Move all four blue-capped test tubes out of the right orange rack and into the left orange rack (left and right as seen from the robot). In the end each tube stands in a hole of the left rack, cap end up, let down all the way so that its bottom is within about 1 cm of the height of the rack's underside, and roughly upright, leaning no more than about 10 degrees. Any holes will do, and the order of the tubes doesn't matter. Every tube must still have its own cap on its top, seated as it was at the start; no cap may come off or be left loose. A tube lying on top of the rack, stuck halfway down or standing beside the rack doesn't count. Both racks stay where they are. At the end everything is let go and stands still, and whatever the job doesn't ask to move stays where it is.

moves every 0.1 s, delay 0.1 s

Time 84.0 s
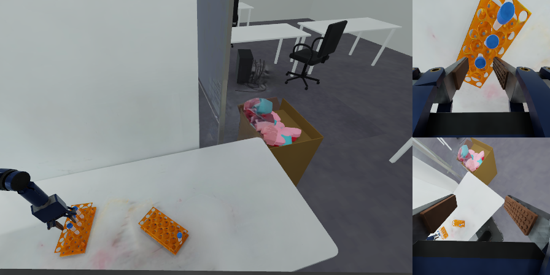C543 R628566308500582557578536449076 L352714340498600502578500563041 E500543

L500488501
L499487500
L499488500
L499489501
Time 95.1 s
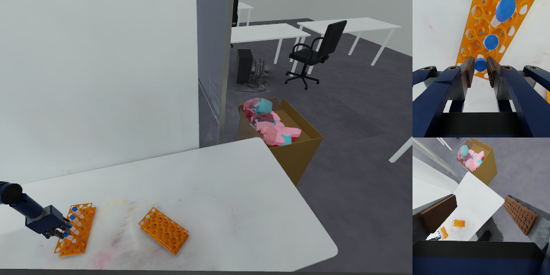C543 R628566308500582557578536449076 L354718331501600502584498554020 E500543

L500502500501500500514
L500501500500500500513
L500500500500500500510
hold
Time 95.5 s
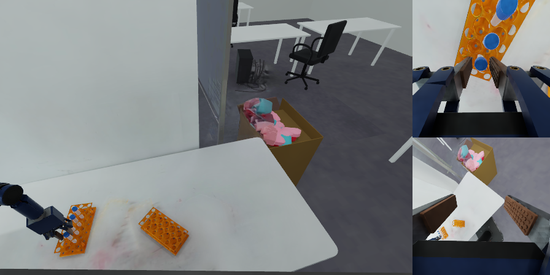C543 R628566308500582557578536449076 L354718331501600503584497555030 E500543

hold
hold
hold
L500496500500500501511
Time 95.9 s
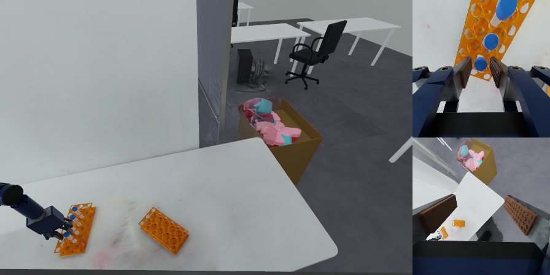C543 R628566308500582557578536449076 L354718331502600503584497554031 E500543

L499491501500500501512
L499488502500500500508
L499487501
L500487500
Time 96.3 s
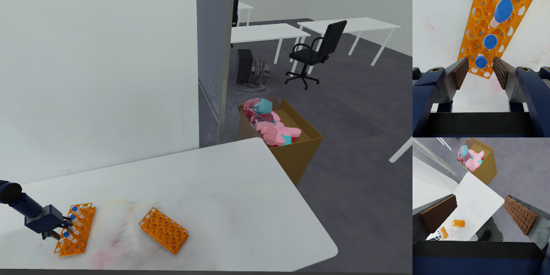C543 R628566308500582557578536449076 L354714331501600503584498554041 E500543

L500486501
L499487501
L499487501
L500493500
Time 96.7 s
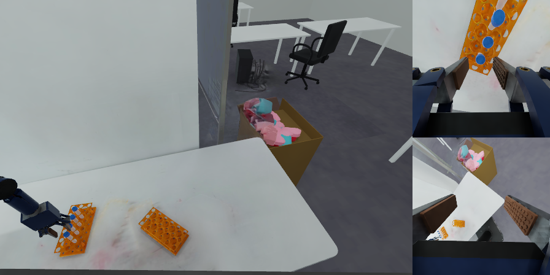C543 R628566308500582557578536449076 L354710331501600503584498555041 E500543

L500498500
hold
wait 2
L498494498
L495478494
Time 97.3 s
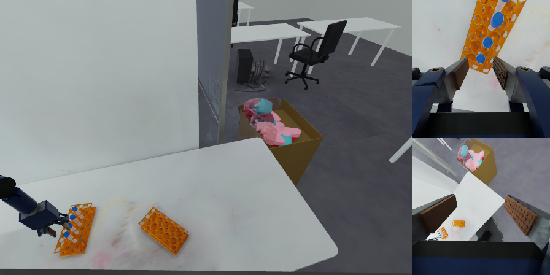C543 R628566308500582557578536449076 L354708331501600503584498555041 E500543

L492460488
L491448482
L493447479
L498455481500500499500
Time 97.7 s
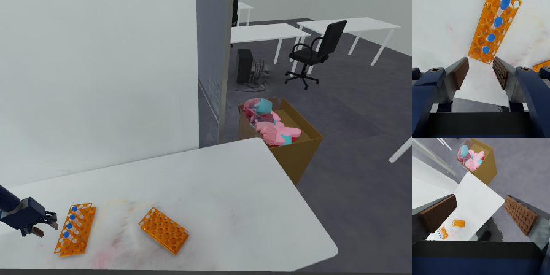C543 R628566308500582557578536449076 L351688323501600502584498555041 E500543

L500471487
L499489495
L499498499
hold
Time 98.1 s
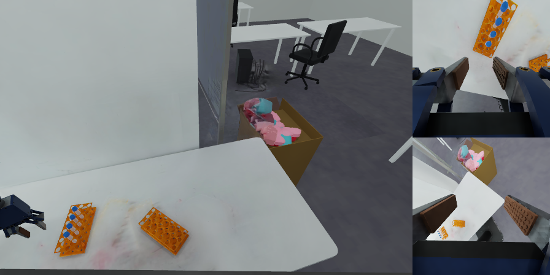C543 R628566308500582557578536449076 L350681320502600503583497555041 E500543

hold
hold
hold
hold
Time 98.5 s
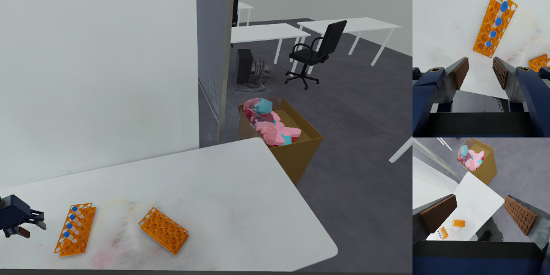C543 R628566308500582557578536449076 L351681320502600503584497555041 E500543

hold
hold
hold
hold
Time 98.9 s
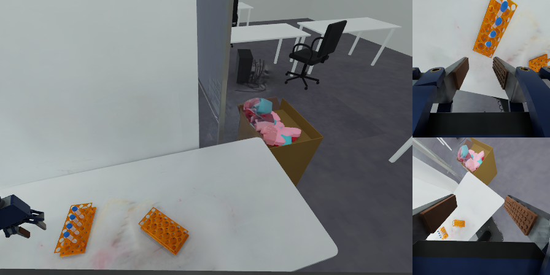C543 R628566308500582557578536449076 L351681320502600503584497555041 E500543

hold
hold
hold
hold
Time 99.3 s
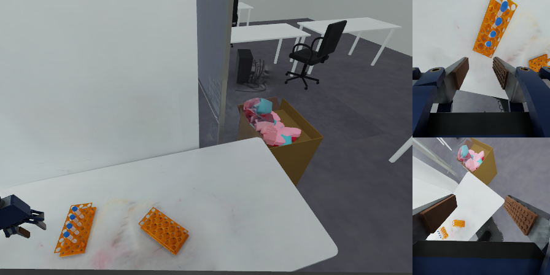C543 R628566308500582557578536449076 L351681320502600503584497555041 E500543

done
